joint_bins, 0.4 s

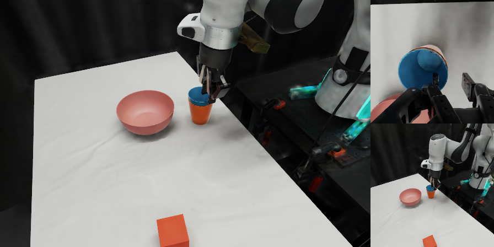R joints -6 -1 -6 -154 -18 154 3, 402 -98 125, 0 -12 -99, -4 99 -12, 37. Camera 659 377 522, -27 -68 -68, -93 37 0

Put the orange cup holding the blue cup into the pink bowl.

127 143 126 130 121 141 134 106
